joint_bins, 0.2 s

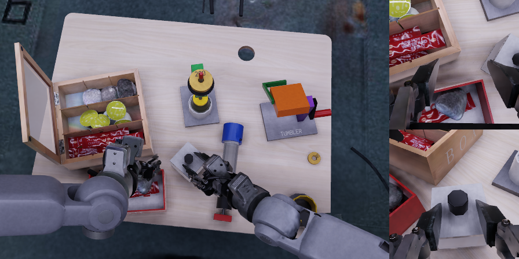R joints -26 38 -48 114 53 -19 14, 410 26 77, 49 65 -58, 80 -60 0, 42. L joints -29 -36 90 -131 -121 -2 -62, 403 138 133, 53 -10 -84, -9 -99 6, 56. Camera 169 -5 1165, 29 3 -96, 9 -100 0

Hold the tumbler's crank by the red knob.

129 118 131 141 133 124 129 122 129 128 132 127 140 132 137 255
